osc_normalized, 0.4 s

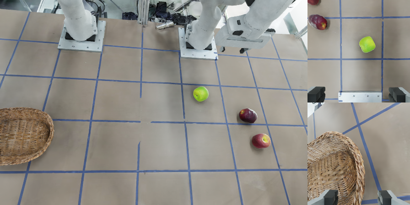R 605 -724 123, 30 34 -89, -24 -88 -42, 49. L 320 380 320, -4 1 -100, -1 -100 -1, 78. Camera 809 -25 847, -40 11 -91, 0 99 12

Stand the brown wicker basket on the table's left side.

[0.002, 0.001, 0.001, 0.000, 0.000, 0.000, -0.24, 0.000, 0.000, 0.000, 0.000, 0.000, 0.000, -1.00]
